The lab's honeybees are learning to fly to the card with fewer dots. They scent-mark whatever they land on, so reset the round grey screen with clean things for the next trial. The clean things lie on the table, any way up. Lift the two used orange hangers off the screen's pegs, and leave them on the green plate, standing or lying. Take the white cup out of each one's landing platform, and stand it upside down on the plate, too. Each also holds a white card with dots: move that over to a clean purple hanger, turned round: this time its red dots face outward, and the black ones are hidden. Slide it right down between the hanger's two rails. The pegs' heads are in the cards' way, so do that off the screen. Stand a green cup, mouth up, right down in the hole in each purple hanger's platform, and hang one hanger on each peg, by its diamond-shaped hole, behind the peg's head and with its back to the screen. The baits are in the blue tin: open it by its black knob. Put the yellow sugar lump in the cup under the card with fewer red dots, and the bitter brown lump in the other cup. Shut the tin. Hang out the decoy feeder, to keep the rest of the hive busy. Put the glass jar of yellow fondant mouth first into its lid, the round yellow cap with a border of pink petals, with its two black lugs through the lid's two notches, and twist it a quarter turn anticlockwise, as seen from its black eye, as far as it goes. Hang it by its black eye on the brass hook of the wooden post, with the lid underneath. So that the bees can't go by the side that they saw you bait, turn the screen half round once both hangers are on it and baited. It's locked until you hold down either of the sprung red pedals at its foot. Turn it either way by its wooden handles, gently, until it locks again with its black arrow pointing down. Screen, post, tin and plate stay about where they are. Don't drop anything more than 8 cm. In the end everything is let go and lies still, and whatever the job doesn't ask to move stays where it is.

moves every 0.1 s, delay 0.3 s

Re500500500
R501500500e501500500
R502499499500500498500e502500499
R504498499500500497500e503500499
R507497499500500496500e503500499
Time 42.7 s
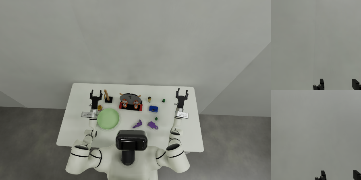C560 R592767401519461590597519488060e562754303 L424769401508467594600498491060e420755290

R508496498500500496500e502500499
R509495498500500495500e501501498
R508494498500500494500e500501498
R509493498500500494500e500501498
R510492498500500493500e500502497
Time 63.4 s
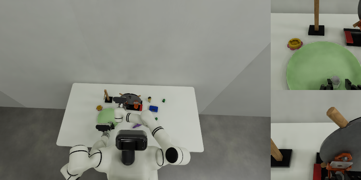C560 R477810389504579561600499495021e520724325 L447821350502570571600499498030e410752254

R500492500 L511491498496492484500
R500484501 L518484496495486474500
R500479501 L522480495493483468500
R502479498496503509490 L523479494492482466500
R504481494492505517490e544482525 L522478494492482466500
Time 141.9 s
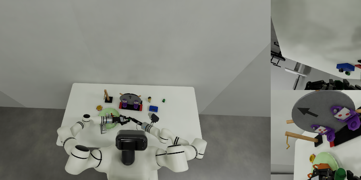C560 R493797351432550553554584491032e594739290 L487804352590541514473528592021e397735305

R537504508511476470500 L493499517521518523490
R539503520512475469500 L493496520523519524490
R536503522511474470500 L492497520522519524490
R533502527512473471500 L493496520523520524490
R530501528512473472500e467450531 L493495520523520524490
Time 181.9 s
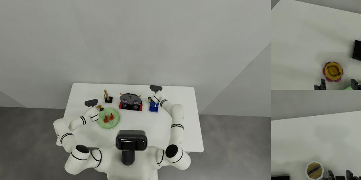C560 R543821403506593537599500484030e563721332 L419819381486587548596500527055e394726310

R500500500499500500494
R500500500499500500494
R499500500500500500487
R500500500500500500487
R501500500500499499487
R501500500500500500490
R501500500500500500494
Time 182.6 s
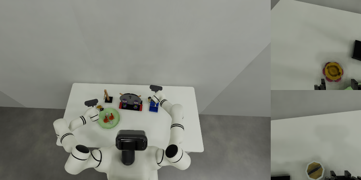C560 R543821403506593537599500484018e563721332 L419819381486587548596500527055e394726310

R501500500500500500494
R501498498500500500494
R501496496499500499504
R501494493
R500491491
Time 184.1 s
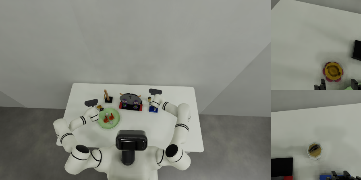C560 R541816390506593536599500484018e572717331 L419819381486587548596500527055e394726310

R499510488
R498511490
R498510493
R499509494
R499506496
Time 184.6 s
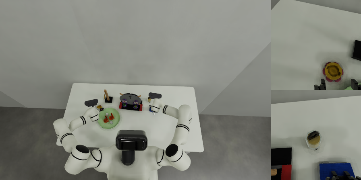C560 R541821384507593536599499484018e574718330 L419819381486587548596500527055e394726310

R499504497
R499502499
hold
hold
hold
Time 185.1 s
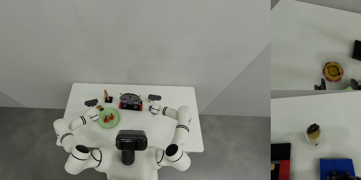C560 R540823383507593536599499484018e574720329 L419819381486587548596500527055e394726310

R499500499500500501534 L501499500501500501500
R499500499500500501534 L501499501
R500498499501500500524
R500496500501500500506
R500486495
R500476491
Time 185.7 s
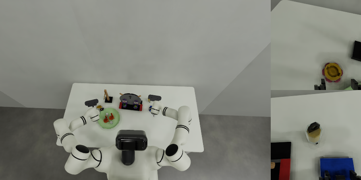C560 R540823383506593537599500484050e574720329 L419819381486586548596500528055e395726310

R496472504503492500500
R496474516505484500500
R493478530507479501500
R491483539507477502500
R492490537506481502500
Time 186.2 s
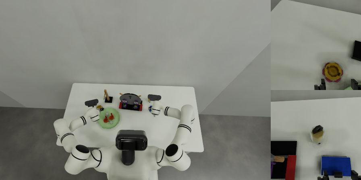C560 R538814383502592540600500496050e578715329 L419819381486586548596500527055e395726310

R493496530505485502500
R494502518504489501500
R495505510502494501500
R496505503500497501500
R498502500
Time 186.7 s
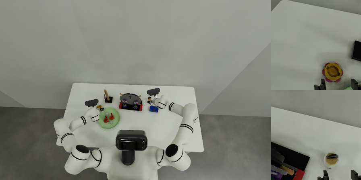C560 R535809399486587547596499529050e580711329 L419819381486586548596500527055e395726310

hold
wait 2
R498505503 L499504504
R496510508 L497509508
R494516512 L497516513
R490520515501499500500 L496520516
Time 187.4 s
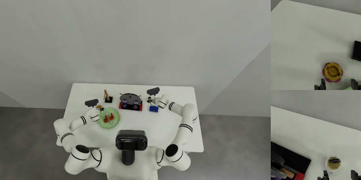C560 R534811400484587547595500532050e578713329 L419820382485586549596501528055e396727311

R490518511 L498518514
R490515507 L500514510
R494509505 L501509506
R495506503 L501506504
R496502502 L501503502
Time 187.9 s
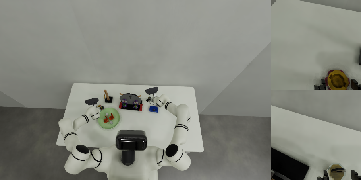C560 R532819407485587548594498533050e571719331 L417828388485586549596501528055e400729313

R497500501
R498499501
hold
hold
hold
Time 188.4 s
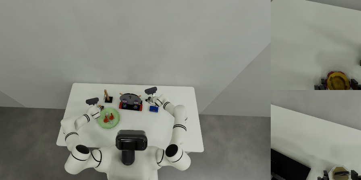C560 R531821407484587547594499533050e568721331 L417829389485586548596501528055e402730314

hold
R500499500500500501460 L500500500500500499460
R500500500500500501460 L500500500500500499460
R502500500500501500461 L498499500500500500460
R502500500500501500465 L498499500500500500460
R501500499500499499465 L499500500500500500460
R501500499500500500465
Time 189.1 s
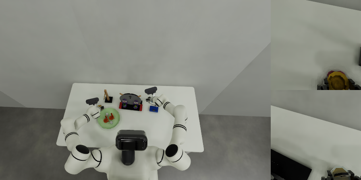C560 R531821408484586548595500532036e568721331 L417829389486586549596500527044e402730313

R500496500 L500496500
R500492500 L500492500
R500484501 L499485500
R501479502 L499479500
R502485503 L505470505501506500490
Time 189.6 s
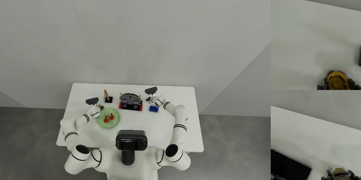C560 R531820407484587547595500532036e569720331 L417828389487586549596500527044e400729314

R501493503 L511464509501513500490
R499498501 L525463506501517500490
R499498501 L538465501501519500490
R499498501 L549473495501521500490
R499498502 L549480491501521501490
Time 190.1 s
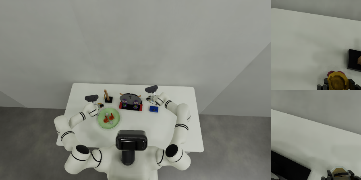C560 R531815407484587547595500532036e571717331 L422814390494586550599500512044e396721315

R499499501 L552487487500521501490
L553489487500521500490
L554492485501521500490
L555495483501521499490e512503509
L556499482500521500490
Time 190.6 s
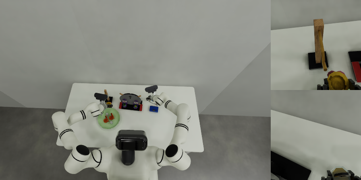C560 R531814407484586548595500532036e571716331 L448804385513586549597501474044e396715318

L555501482500520500490
L556503480500521499490
L555505479499521499490
L554508479499521500490
L554509478500521500490
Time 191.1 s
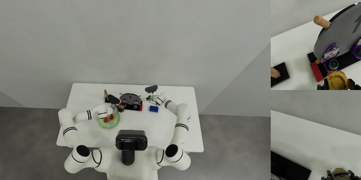C560 R531814407484586548595500532036e571716331 L475804375530586542581501441044e404715324

L552514476500521500490
L550518475500521500490
L545525474499521500490
L542529474499521500490
L528530479499516499490e524520497
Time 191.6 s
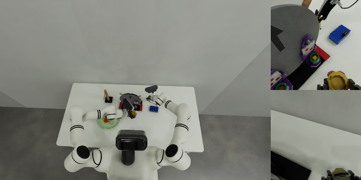C560 R531814407484586548595500532036e571716331 L500810364542586528553502415044e417718328

L518528482499513499490e515522492
L506525490498505500490
L504518495
L501512498
L501509498
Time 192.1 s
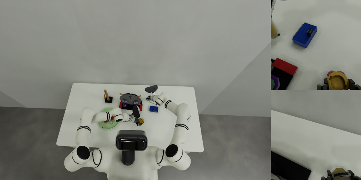C560 R531814407484586548595500532036e571716331 L512824355548586515528501404044e428725328

L501507499e500511493
L501506499e499511493
L501504498
L501501499
hold
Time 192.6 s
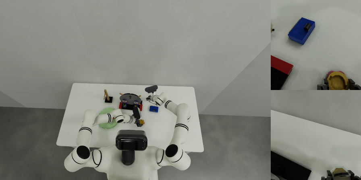C560 R531814407484586548595500532036e571716331 L512828355548586515528501404044e430729326

hold
hold
R506494492500502500490 L500500499500501500514
R511488483500505500490 L500500499500501500510
R517482470500508498490 L499498500500500500509
R518479461501511498490 L498497500
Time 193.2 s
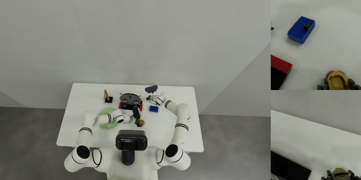C560 R530814406483586548595501531036e574715330 L512829354548586515528500404044e430730325

R511480456501511498490 L492487498
R506482455501511498490 L487479497
R495487453501511498490 L477479499
R490492453501511498490e491519500 L470484499e467491496
R480498453500510499490e478528504 L460493499e463494490
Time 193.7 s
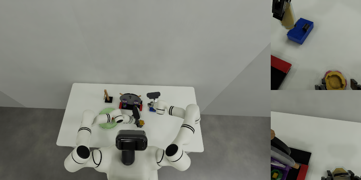C560 R534805384493587549599501511036e581712328 L510824353549586514528500404053e425728325

R475504453499510500490 L454500499
R467512458499510500490 L451506500
R463518462500510500490 L451508500
R465521473500508500490 L459507500
R470522482499506500490 L466505500
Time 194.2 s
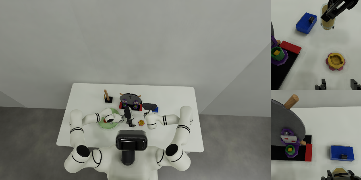C560 R525805362506586550599500489036e572722328 L491821352549586514527501404053e410724323

R480517492500505500490 L478502500
R487512494 L483502500e489503489
R494505498 L493500500e493504492
R498502500 L496501499
hold
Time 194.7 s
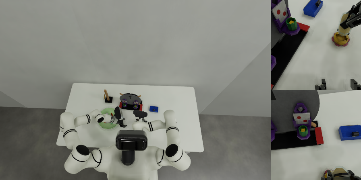C560 R513814354511586549597500477036e554734327 L477823353549586515527501404053e400722318

hold
hold
hold
R502505501499502500506
R504509501499504500500
R503509500499503500500
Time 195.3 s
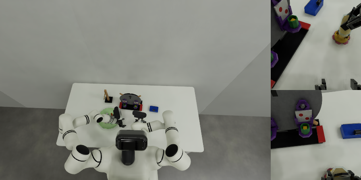C560 R512814354511587549597500478036e553735327 L476823352548586514528500404053e399723317

R500506499
R500504499
R500504499
R500504499
R500504499
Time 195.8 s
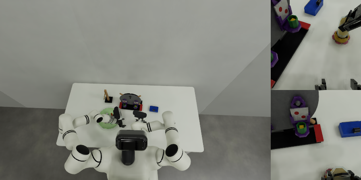C560 R513817355513587548597500474036e553736326 L476823352548586514528500404053e399723317

R500505499
R500505500
R500503500
hold
hold
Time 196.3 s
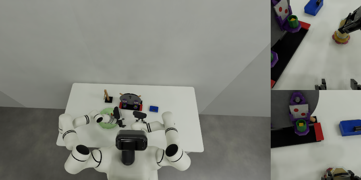C560 R513820355513587548597500474036e553736326 L476823352548586514528500404053e399723317

hold
R500501499500492500504
R500501499500484500500
R501501500499474501500
R501501500499467501500e547487499
R504501500499466500500e551485494
R505501500499467500500
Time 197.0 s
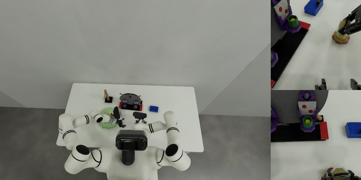C560 R512820355501587550600500498036e560733326 L476823352548586514528500404053e399723317

R505501500499467500500
R506501500499466500500e536470496
R506501500499466500500e528470497
R507502500498469501500
R507501501499478500500
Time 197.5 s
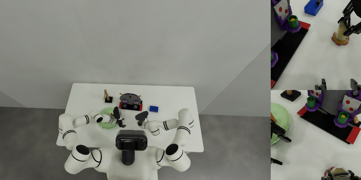C560 R510820355470587540579499561036e578721326 L476823352548586514528500404053e399723317

R506500502499487499500
R504501502500489499500
R503501502499490500500
R504501501499490500500
R504501501499492500500
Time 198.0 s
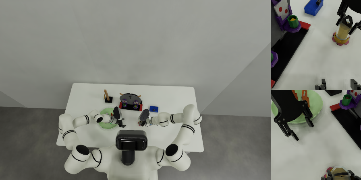C560 R511820354456587524548500588036e583710327 L476823352548586514528500404053e399723317

R504501501499492499500
R503501501498492499500
R503501500498492500500e511518489
R501502497497492501500e512524486
R502503494497490500500
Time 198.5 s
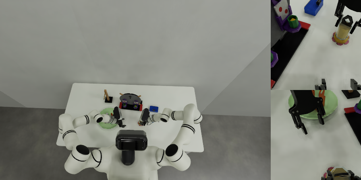C560 R512820355453587515527498596036e583710327 L476823352548586514528500404053e399723317

R500502495498490500500
R500502495498479500500
R499502496498469500500
R498502494497473500500
R497502492497476499500
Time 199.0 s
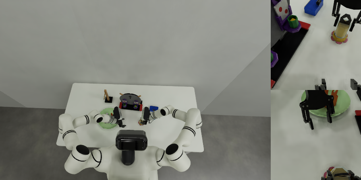C560 R512820356451587502501498600036e583718324 L476823352548586514528500404053e399723317

R498502493498483499500
R498502494498489499500
R499502495499494500500
R499502495
R500502496
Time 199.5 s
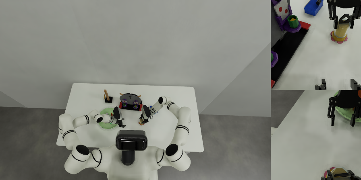C560 R512820355454587483465500594036e573723328 L476823352548586514528500404053e399723317

R500502496
R500502496
R500502496
R500502496
R500502496
R500502496
R500502496
R500502496
R500502496
R500502496
R500502496499500500514 L509495500501499498500
R500502496499500500509 L518490500501498497500
R501499498499500500505 L529483498502498495500
R501496500 L537477498503497494500
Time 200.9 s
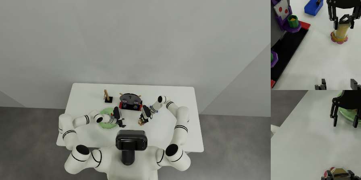C560 R512820355454587482464500593038e572723329 L477822353549586515529500404053e399723317

R506486504 L541476497503498494500
R511476507 L541478497503498494500
R511469507 L536486499502498495500
R508467503 L530493500501498495500
R511467493 L520500501501498497500
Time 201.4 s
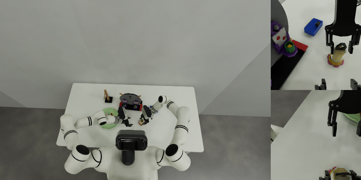C560 R514816354454587480463502593044e574720328 L494812352556580522535501406053e402726317

R517469484 L513505501
R520487483 L506505500
R518504487 L502501500
R511511490
R506510494
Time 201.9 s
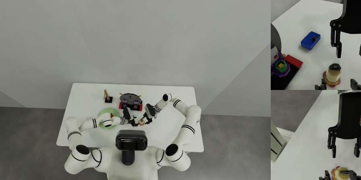C560 R520803349454587480463501593044e584712326 L503811352559577524537500407053e406732316

R502504499
hold
hold
hold
L505505502
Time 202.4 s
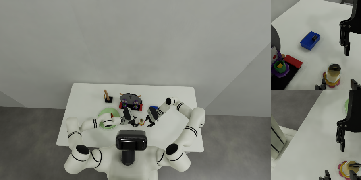C560 R523807346454587481464502593044e588712323 L504811352559577524537500407053e408733316

L510509504500501499500
L518513504500503499500
L521517506500503500500
L519515505500503500500
L515511503
L510507502
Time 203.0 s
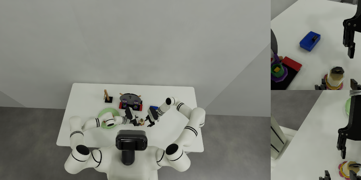C560 R523807346454587481463501593044e588712323 L509816355560577523535501406053e412733318

L507505500500502500500
L504503499
L502501499
L501500499
L501501499
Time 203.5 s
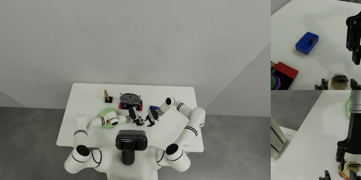C560 R523807346454587481464501593044e588712323 L513820356560577521533501406053e418734320

hold
R500500500500500500485 L501500499500500500460
R500500500500500500485 L501500499500500500460
R500500500500500500490 L501500499500500500460
L500500500500500500464
L500500500499500500464
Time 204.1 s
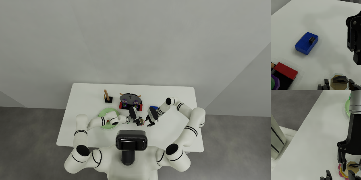C560 R523807346454587481464501593031e588712323 L513820356560577521533501405037e419734320

L499500500499500500464
hold
R498496505499507503500 L499497501
R496492510499515506500 L500492500
R496487516497525510500 L501484501
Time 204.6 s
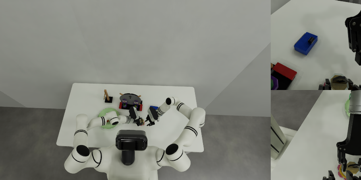C560 R523807346454587481464501593030e590712321 L513820355560577521533500405037e419733321

R496483519496531513500 L501478501
R497481521495533515500 L490472504501493500490
R498481520495533515500 L479468507501487500490
R498482520495533515500 L463472511502483500490
R497482519495532516500 L452476513501480500490
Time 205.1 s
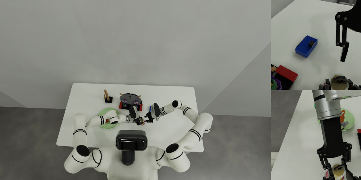C560 R519798354434575502506503600030e598714312 L512811355559577523537499407037e414732319

R497482520495532517500 L445481513500479501490
R497482520495531517500 L445483514500479500490
R495483520495531518500 L445486514500479500490
R493482520495531519500 L444488514500479500490
R493483520495531519500 L445490514500480500490
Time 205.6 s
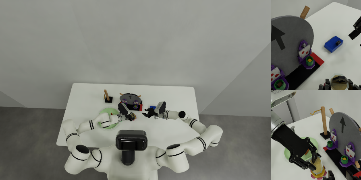C560 R517788366426555539557520580030e605719297 L490799362548576543567500426037e401734310

R493484520495530520500 L444491514500479501490
R491485522496529521500 L445492515500479501490
R489487522496529522500 L446493517500480500490
R488491518496525519500e469541499 L446496519500479500490
R488495515496520517500e467535501 L446497520500479500490
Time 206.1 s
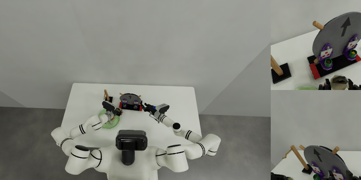C560 R515778378442535574579548538030e602731288 L462793371528576559590500457037e392734299

R490495512499513511500 L457500519499483500490
R492499507499508508500 L466502519499486500490
R496501503500504504500 L482503515500491500490
R498501501 L494503512500495500490
L501503506
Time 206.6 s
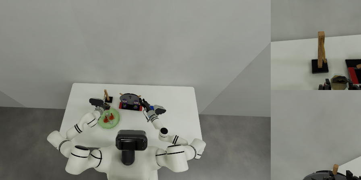C560 R511776385461526588572568512030e590746286 L437792382507576564599500489037e391734296

L502500503
L503500500
L503500500
L503500500
L503500500
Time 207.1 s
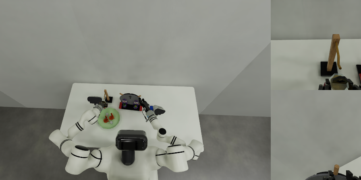C560 R511776385462525589571569511030e587748285 L435793385503576565600501494037e392735298

L502500500
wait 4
L500499507501499500506
L500499514
L502499512
L502500507
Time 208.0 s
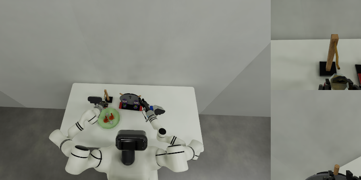C560 R511776385462525589571569511030e587749285 L435793386503576565600501494037e392735299

L501501504
L501500504
L502502506
L502504507
L501505507
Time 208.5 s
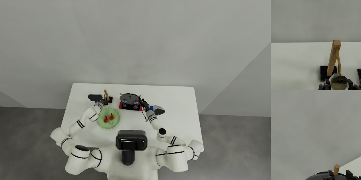C560 R511776385462525589571569511030e587749285 L435793390503576565600500495037e394735301

L501505507
L502504505
L502503502
L502502500
hold
